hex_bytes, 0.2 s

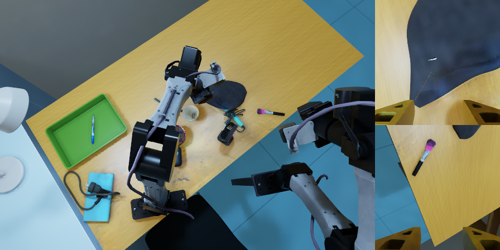R 322 607 181, -6 87 49, -43 -47 78, 32. L 55 779 339, 42 88 20, 44 -1 -90, 36. Camera 868, -1 97 26, 100 1 0

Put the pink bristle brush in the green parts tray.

800800800800800800AA39188BC89578C80E8C99A7
